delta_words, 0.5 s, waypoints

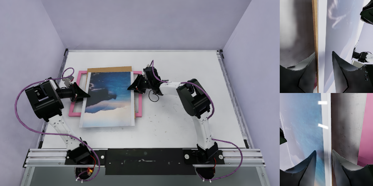R -54 896 559, -75 54 38, 57 82 -3, 26. L -317 891 500, 76 51 40, 50 -86 12, 25. Camera 934, 0 86 51, 100 0 0

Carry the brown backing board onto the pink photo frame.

R left 4 down 8 away 7 tipaway 3 close 26 L left 13 down 18 away 18 tipaway 6 tipleft 3 close 11
